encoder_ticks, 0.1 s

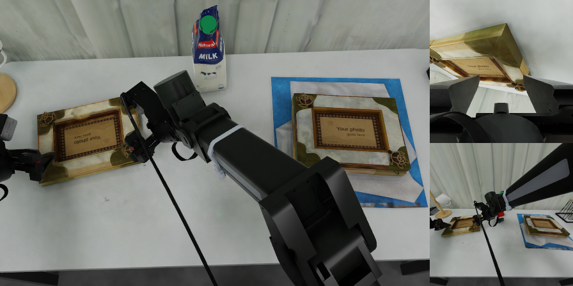R joints 35 155 120 -14 -24 -6, 485 166 63, 26 67 -69, -81 55 23, 66. L joints 28 124 63 2 34 26, 434 381 54, 62 -32 -72, 20 95 -25, 66. Camera 152 -5 702, 44 3 -90, 3 -100 -2
2441,3814,3413,1893,1779,1977,66,2371,3462,2765,2069,2430,2346,66

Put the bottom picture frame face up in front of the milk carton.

2449,3837,3439,1893,1794,1984,65,2380,3466,2774,2054,2436,2350,65
